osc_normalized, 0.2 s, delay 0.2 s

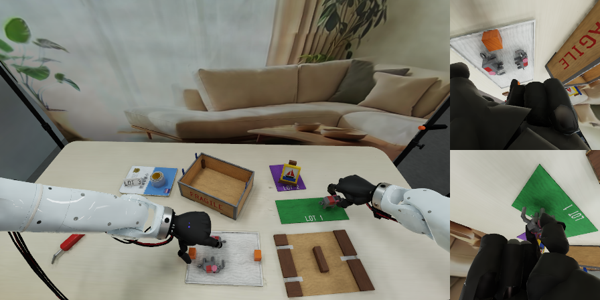R 486 -405 58, -3 41 -91, -100 -8 0, 24, tips -4 -136 191, -4 -167 189, -20 -127 109, -5 -129 101, 11 -125 93. L 324 66 66, -26 -16 -95, 50 -87 0, 73, tips -49 89 193, -44 174 193, -33 122 110, -15 126 104, -3 128 97. Camera 82 -11 704, 72 1 -70, 0 -100 -1

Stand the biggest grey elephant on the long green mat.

[-0.002, -0.007, -0.039, -0.001, 0.009, -0.018, 0.83, 0.000, 0.000, 0.000, 0.000, 0.000, 0.000, 0.000, 0.000, 0.000, 0.000, 0.000, 0.000, 0.000, 0.000, 0.000, 0.000, 0.000, 0.000, 0.000, 0.000, 0.000, -0.60, 0.000, 0.000, 0.000, 0.000, 0.000, 0.000, 0.000, 0.000, 0.000, 0.000, 0.000, 0.000, 0.000, 0.000, 0.000]
